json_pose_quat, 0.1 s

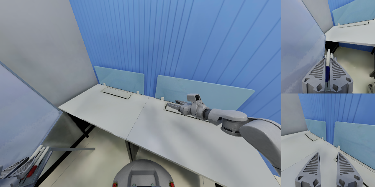R 520 -231 230, 82 34 -46, 38 -92 0, 75. L 189 580 157, 75 37 -55, 22 -92 -33, 17. Base. Camera 54 23 664, 81 -1 -59, -1 -100 0
{"right": {"position": [0.520, -0.231, 0.230], "rotation": [0.101, -0.837, -0.167, -0.511], "gripper": 0.075}, "left": {"position": [0.189, 0.580, 0.157], "rotation": [0.200, -0.879, -0.025, -0.432], "gripper": 0.017}, "base": [0.000, 0.000, 0.000]}

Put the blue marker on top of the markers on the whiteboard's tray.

{"right": {"rotation": [0.101, -0.838, -0.167, -0.510], "gripper": 0.076}, "left": {"position": [0.187, 0.581, 0.158], "rotation": [0.204, -0.879, -0.021, -0.430], "gripper": 0.012}}
